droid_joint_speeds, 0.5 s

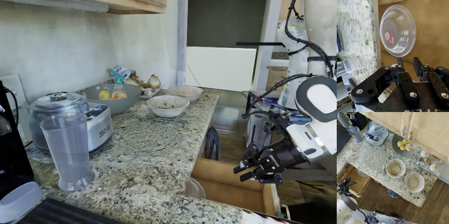R joints 58 43 6 -113 -84 128 62, 385 453 -5, 72 -21 -66, -62 21 -75, 27. Camera 588 945 384, 1 -93 -37, -100 -2 0

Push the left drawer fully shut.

[0.51, 0.40, 0.10, 0.36, 0.20, -0.63, 0.24, 1.00]
